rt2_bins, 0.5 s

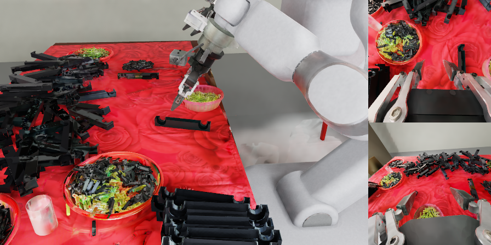R 305 -341 284, 80 21 -56, 26 -97 0, 88. L 364 21 174, 48 -14 -87, -27 -96 1, 47. Camera 385 783 551, -5 -87 -50, -100 6 0

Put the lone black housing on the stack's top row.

0 128 128 128 128 128 128 0 107 33 88 137 160 130 133
